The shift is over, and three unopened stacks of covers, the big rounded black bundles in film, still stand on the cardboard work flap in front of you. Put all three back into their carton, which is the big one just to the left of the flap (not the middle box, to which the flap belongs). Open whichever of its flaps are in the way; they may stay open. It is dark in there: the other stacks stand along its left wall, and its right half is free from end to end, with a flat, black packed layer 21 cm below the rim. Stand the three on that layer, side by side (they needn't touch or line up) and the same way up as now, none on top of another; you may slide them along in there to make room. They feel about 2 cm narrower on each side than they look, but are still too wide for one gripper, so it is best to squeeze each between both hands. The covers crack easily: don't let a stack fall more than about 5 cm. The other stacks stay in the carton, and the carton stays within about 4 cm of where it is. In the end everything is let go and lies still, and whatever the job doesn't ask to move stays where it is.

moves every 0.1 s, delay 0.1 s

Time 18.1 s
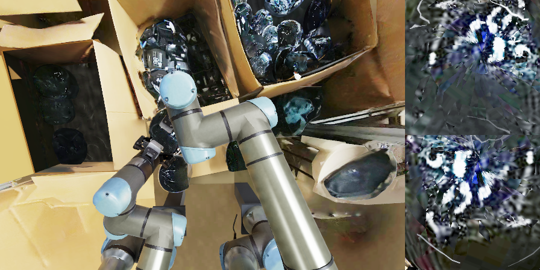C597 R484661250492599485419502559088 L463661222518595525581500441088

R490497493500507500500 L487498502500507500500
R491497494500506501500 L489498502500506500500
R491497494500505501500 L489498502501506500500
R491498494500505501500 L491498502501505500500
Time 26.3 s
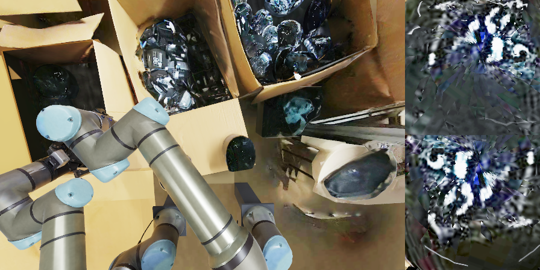C597 R418662236489599489439502580088 L390662215524595518561500421088

R481500496 L485500499501501500500
R481499496 L486501499
R481499496 L486501499
R482499496 L487501500
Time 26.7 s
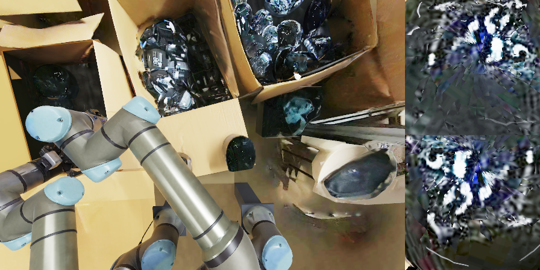C597 R412662236488599488440502580088 L384662214524595519561500420088

R482499496 L486500500
R482499496 L486500500
R481499496 L485500499
R481500496 L486501499
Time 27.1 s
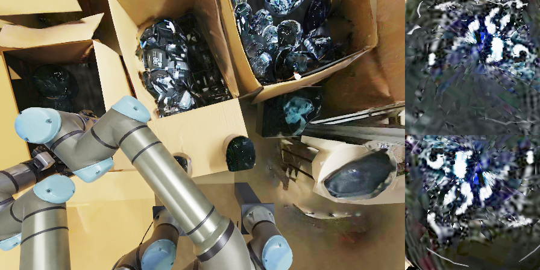C597 R407662235488599488440502580088 L378662214524595519560500420088

R481500496 L486501499
R481500496 L486501500
R481499495 L485501500500501499500
R482499495 L486501500
